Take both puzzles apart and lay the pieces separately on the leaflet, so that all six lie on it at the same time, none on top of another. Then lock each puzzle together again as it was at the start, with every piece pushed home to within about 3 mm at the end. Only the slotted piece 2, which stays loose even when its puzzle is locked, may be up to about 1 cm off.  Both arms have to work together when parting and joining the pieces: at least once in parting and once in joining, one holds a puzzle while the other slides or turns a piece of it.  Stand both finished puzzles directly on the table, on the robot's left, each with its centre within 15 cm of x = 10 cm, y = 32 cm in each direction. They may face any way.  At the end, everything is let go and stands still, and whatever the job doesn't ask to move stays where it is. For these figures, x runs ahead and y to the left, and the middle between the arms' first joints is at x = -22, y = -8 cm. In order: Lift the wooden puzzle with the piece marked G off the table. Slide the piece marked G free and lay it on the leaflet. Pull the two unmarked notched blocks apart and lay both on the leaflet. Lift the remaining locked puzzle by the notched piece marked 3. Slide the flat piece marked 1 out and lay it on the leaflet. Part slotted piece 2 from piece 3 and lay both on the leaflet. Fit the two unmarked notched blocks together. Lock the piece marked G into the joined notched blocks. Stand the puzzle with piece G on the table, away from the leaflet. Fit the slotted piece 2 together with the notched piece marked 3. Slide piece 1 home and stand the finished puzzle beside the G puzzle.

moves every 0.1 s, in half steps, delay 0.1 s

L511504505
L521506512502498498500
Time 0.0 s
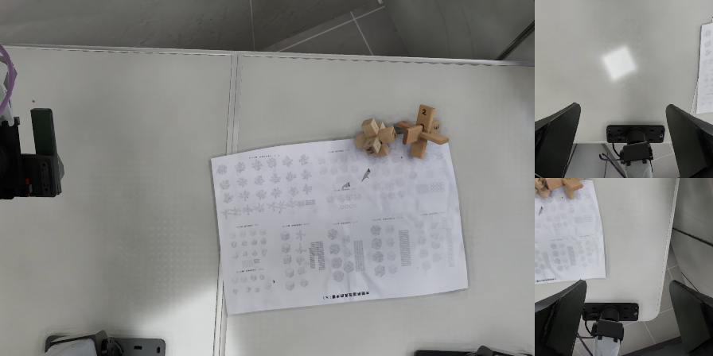C580 R596681282502588547600498499087 L418683286502589545600499498087

L545516525503498494467
L564522535505496489467
L558518536505494491480
L561516538507490491500
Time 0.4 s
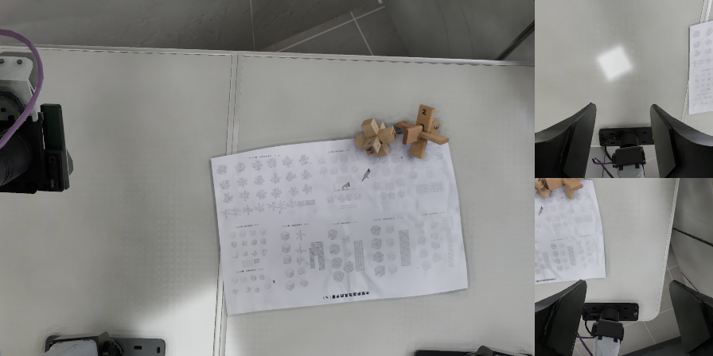C580 R596681282502588547600498499087 L427686289507589545600495495055

L563518541509488489500
L575528544507488489500
L557520538507490491500
L559520540507488489500
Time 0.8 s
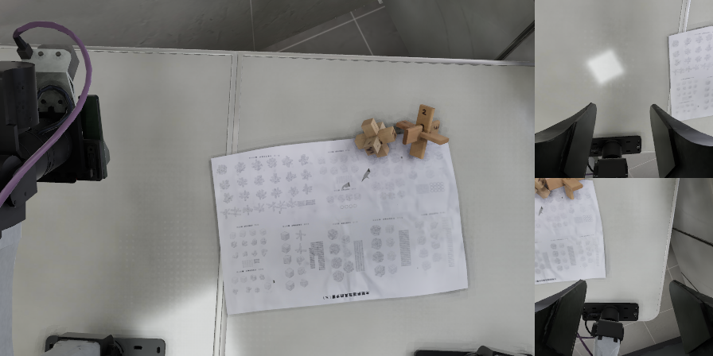C580 R596681282502588547600498499087 L438689293510588546600491496055

L563522539507488489500
L577528542507490487500
L562522535505492489500
L560522536505490489500
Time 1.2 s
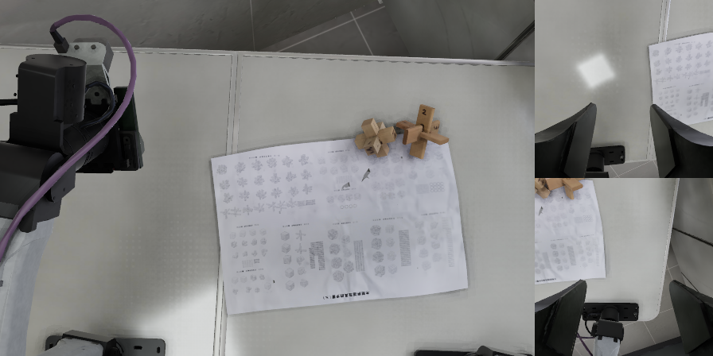C580 R596681282502588547600498499087 L449693297514587547599486498055

L566524535507488489500
L580530533507490487500
L564526529505490489500
L564526529505490487500
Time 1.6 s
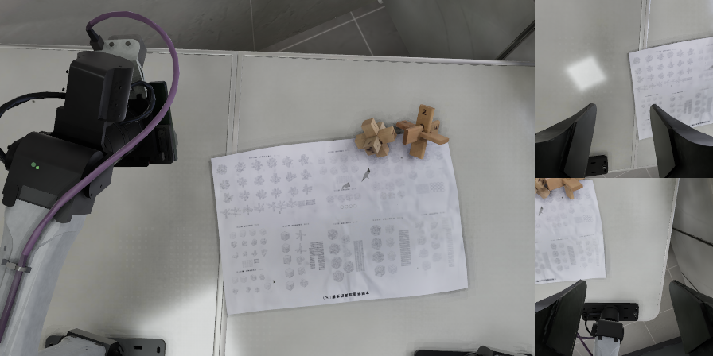C580 R596681282502588547600498499087 L460697299517586548598481499055

L568526529507490487500
L583532527504492485500
L567526525505492487500
L565528525505490487500
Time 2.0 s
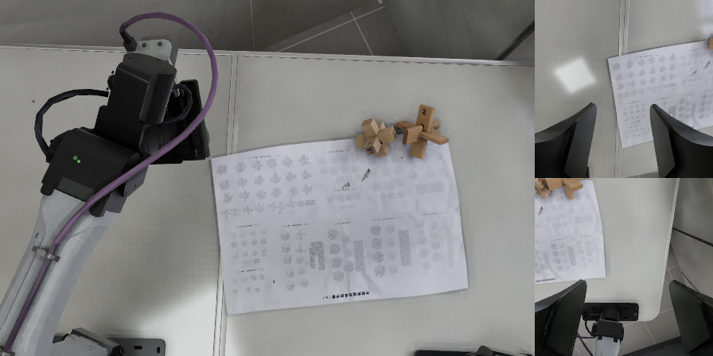C580 R596681282502588547600498499087 L470702301521585549597476500055

L569528523505490487500
L583534521504492485500
L569528521505494487500
L566530519503492488500
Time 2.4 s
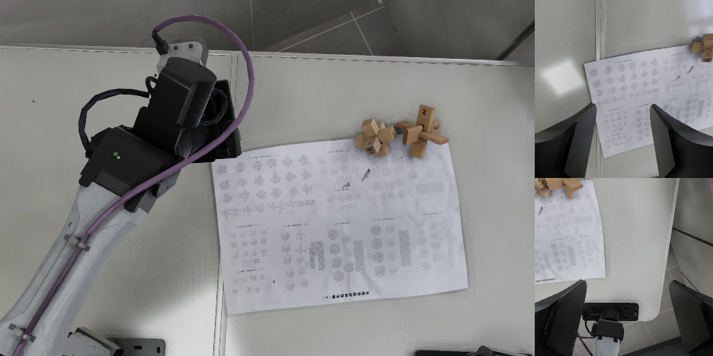C580 R596681282502588547600498499087 L481707302525584549596471501055

L570530518504490485500
L586536515504492483500
L570532512503494488500
L570532514502492486500
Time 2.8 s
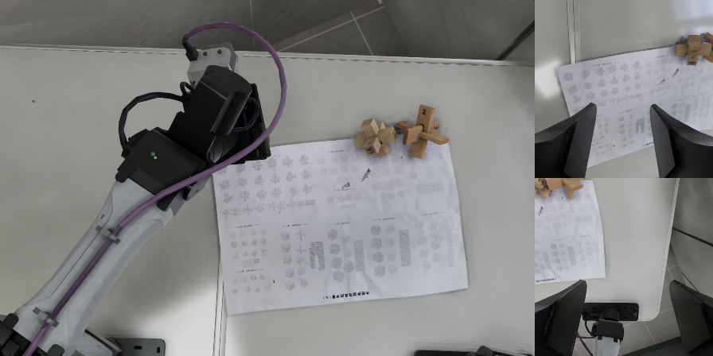C580 R596681282502588547600498499087 L492712302529583549594466503055

L572530514502492486500
L583538509502492484500
L569534506502494486500
L567536505500494486500
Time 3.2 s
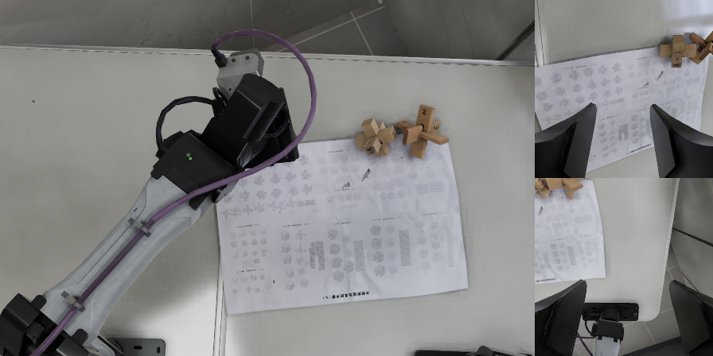C580 R596681282502588547600498499087 L502717302533581548592461504055

L571534506502492484500
L585538505502492482500
L571534502500494486500
L570536500498494486500
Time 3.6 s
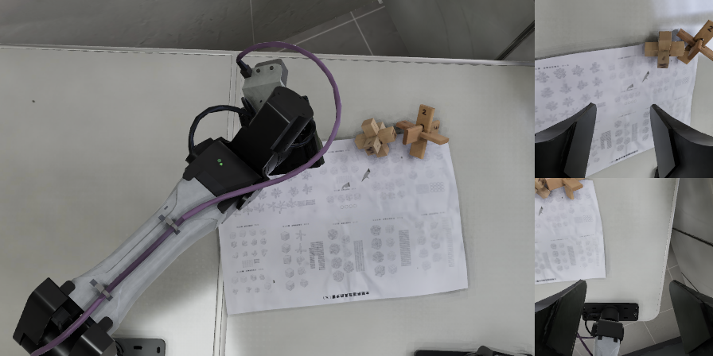C580 R596681282502588547600498499087 L513723301537580547589456505055

L570534500500494484500
L582540497500494482500
L568532496500494486500
L561534501500494486500
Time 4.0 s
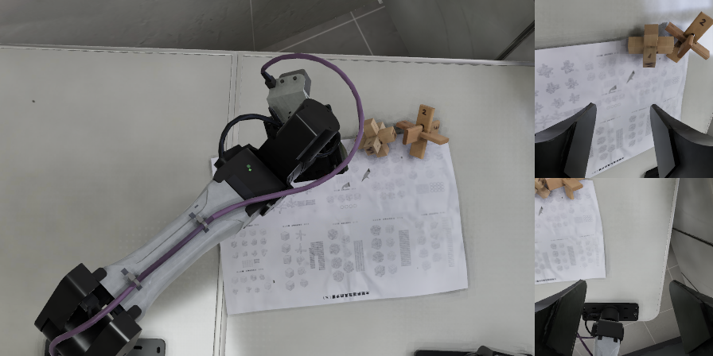C580 R596681282502588547600498499087 L523729299541579546587451507055

L553530506501494488500
L551530508501494488500
L547530505499496490500
L543520505501496490500
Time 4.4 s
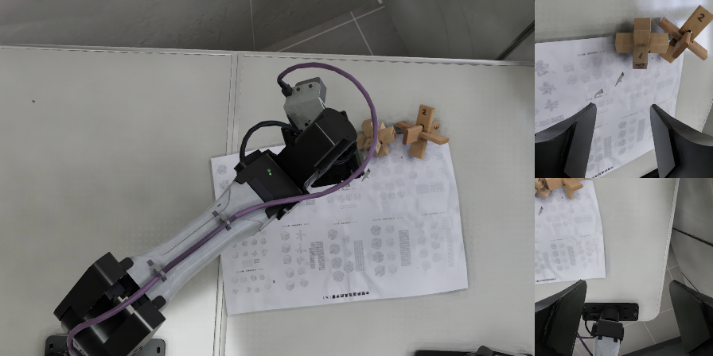C580 R596681282502588547600498499087 L528734298543578545585448509055

L537510508503496490500
L535506510503496490500
L534506512503498492500
L532508513503498494500
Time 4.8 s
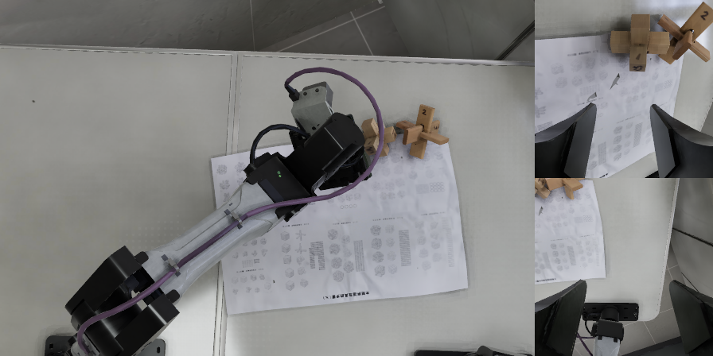C580 R596681282502588547600498499087 L531737298544578545584446510055

L534506512503498494500
L532496513505498491500
L530488515507498491500
L528484517507498491500
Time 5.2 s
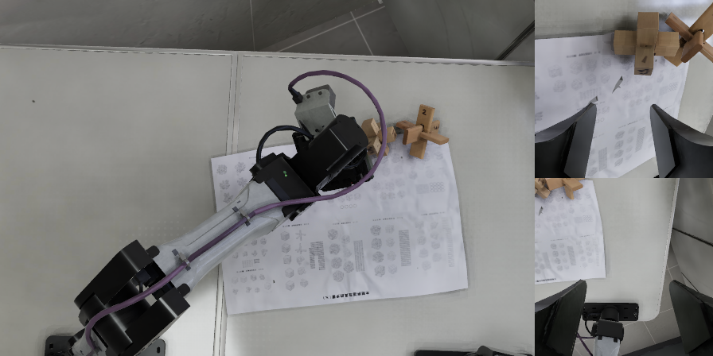C580 R596681282502588547600498499087 L532740298544578544584447511055

L526486515505498491500
L524488513505498493500
L522488514505498493500
L521488512505498493500
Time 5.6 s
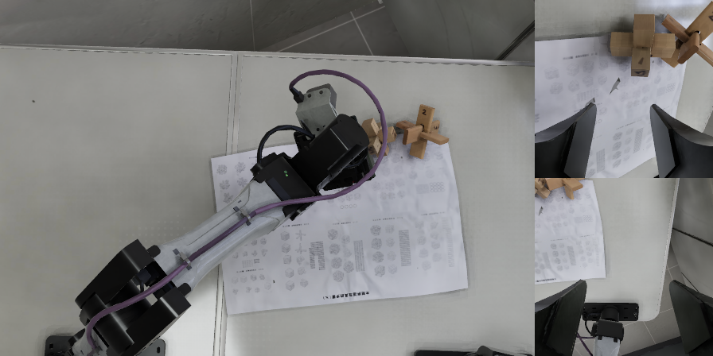C580 R596681282502588547600498499087 L533740299544578544584446511055

L521486512505498493500
L522488514505498493500
L521488512505498493500
L521488512505500493500
L521488512505500493500
L521488512505500493500
L521488512505500493500
L521488512505500493500
L519488510505500493500
L513492507
L508494503
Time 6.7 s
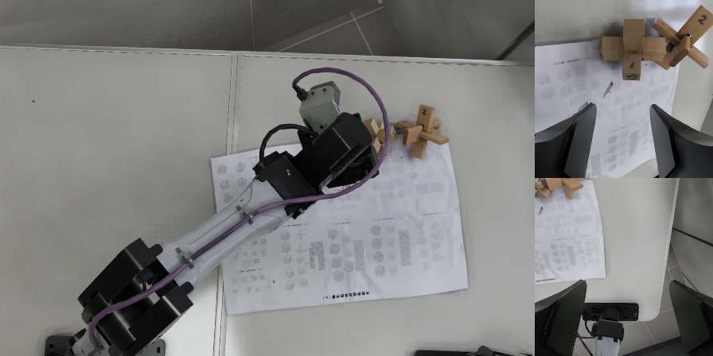C580 R596681282502588547600498499087 L535739300546576546582444509055

L504498502
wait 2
L504502504
L505506508
L510512517502500496500
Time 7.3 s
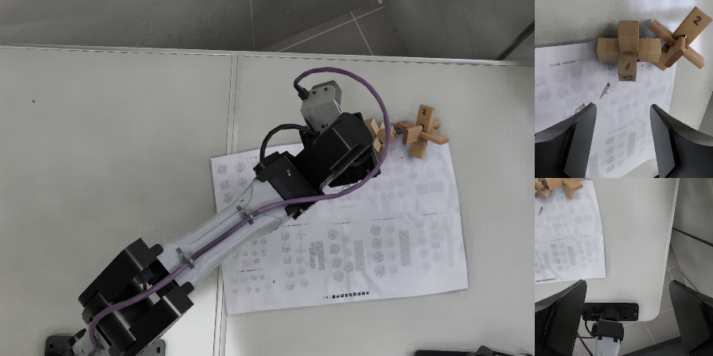C580 R596681282502588547600498499087 L536739300547575546582444509055

L513518525501500492500
L515520528503502490500
L517516526501502490500
L515510527501502492500
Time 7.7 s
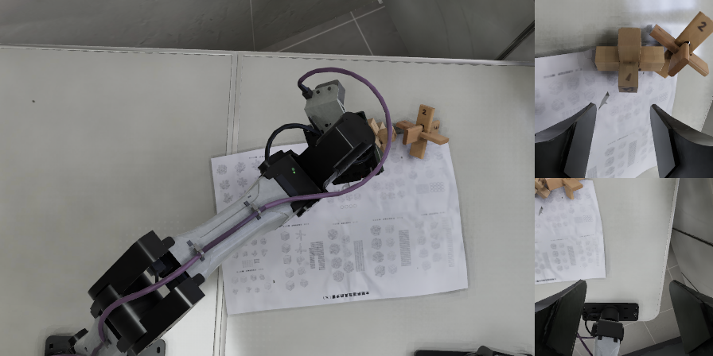C580 R596681282502588547600498499087 L538743302548574547581442508055

L511504525501502492500
L509502523501502492500
L506504521
L504502518
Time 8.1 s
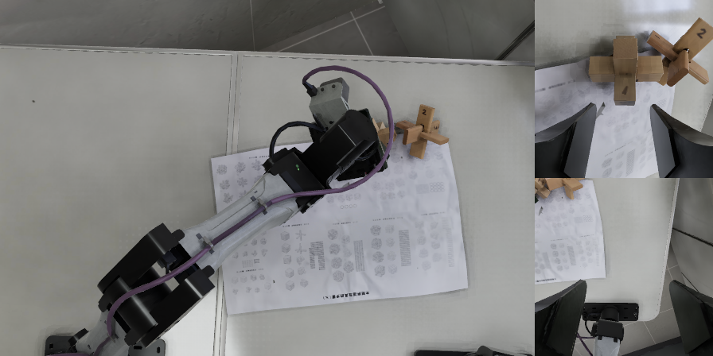C580 R596681282502588547600498499087 L540745304550573547580440507055

L502504518
L502504516
L500504516
L498502514
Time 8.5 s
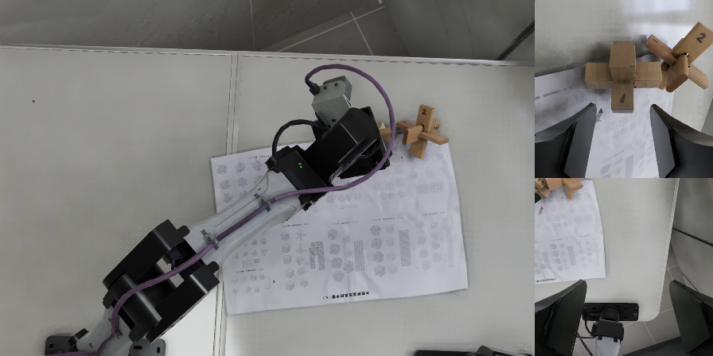C580 R596681282502588547600498499087 L542746305550572547579440507055

L495500513
L495498513
L495498511
L495498511
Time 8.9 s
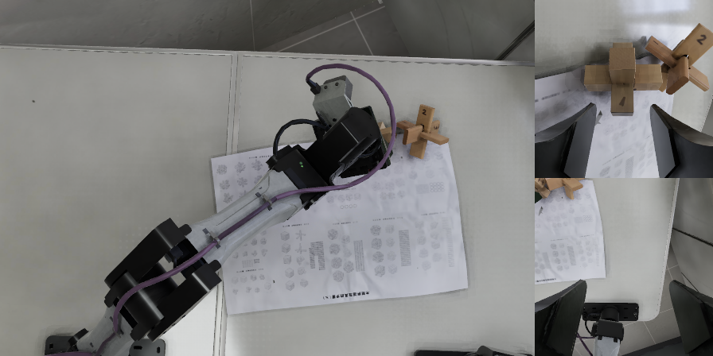C580 R596681282502588547600498499087 L542746306551572547579439507055

L495500509
L497500506
L498500504
L498500504
L498498504
L497498506
L496498504
L496500504
L496500504
L496500504
L496500504
L496500504500502500460
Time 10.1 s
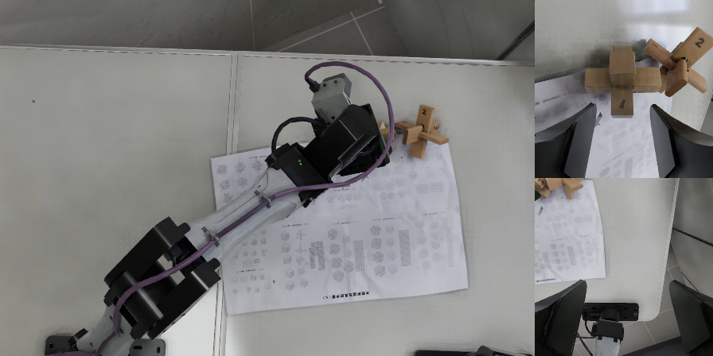C580 R596681282502588547600498499087 L542746306551572547579439507055

L496500504500502500460
L496500504500502500463
L496500504500500500482
L496500504500500500482
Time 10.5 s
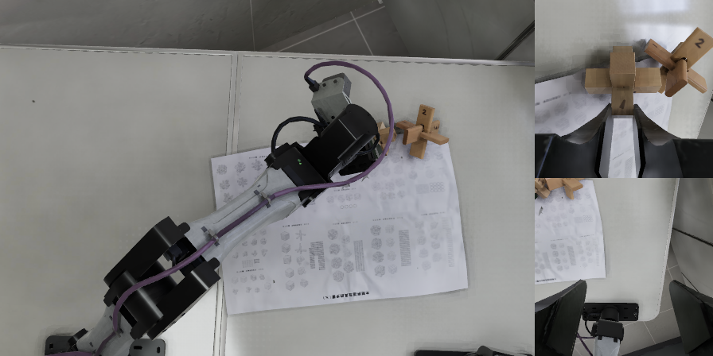C580 R596681282502588547600498499087 L542746306551572547579439508019

L496500504500500500482
L494494501
L492490499
L485478492500506504490
L478468484503512506490
R498500500 L469458473505524511490
R498502500498500502500 L462448462506532515490
R488510503495504509465 L454442451508542519490
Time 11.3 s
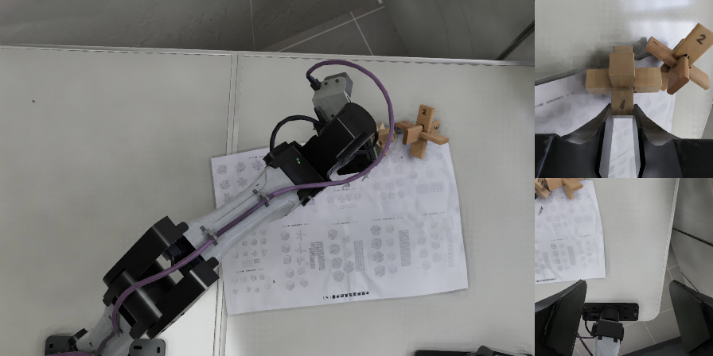C580 R596681282502588547600498499087 L540745305552573545581442501019

R478516504492506515465 L452440445510548521490
R460530506485510528479 L449446443510554521490
R445538508480514538500 L447456439510556521490
R430546504475518545500 L443462440510558521490
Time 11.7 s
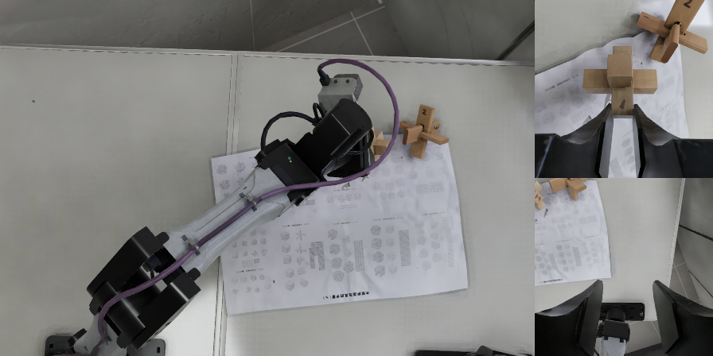C580 R594684284497590544600506494052 L536739301555574537583449479019

R422548501471520547500 L443462438510558521490
R417546497467520550500 L442464434510558519490
R417542495465522550500 L442466432510558517490
R417540491463524548500 L440468432510560515490
